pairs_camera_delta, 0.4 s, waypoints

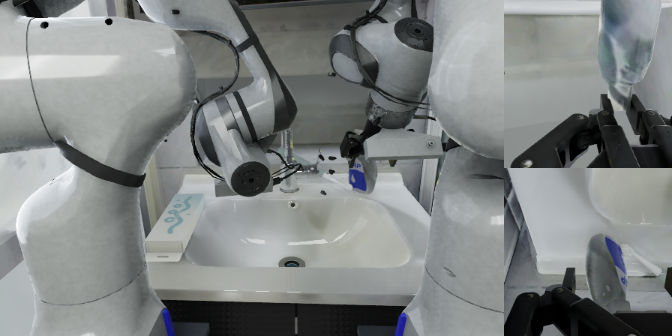R 273 -8 817, 6 58 81, -100 3 5, 89. L -54 -84 923, -16 -31 94, -99 7 -14, 22. Camera 375, -5 -94 -34

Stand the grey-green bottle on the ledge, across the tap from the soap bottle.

R: position x=+0 y=+0 z=+0 | L: position x=+24 y=+18 z=-23 rotation rx=+3.4 ry=+3.7 rz=+0.2 grip=-22
